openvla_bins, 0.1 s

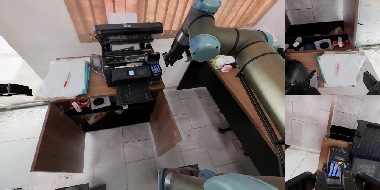R 146 -171 632, -16 33 93, -93 27 -25, 25. L -437 -5 402, -15 9 98, -98 7 -16, 87. Camera 988, 7 -56 -83

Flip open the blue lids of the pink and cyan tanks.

122 124 134 126 127 126 28 128 128 128 128 128 128 253
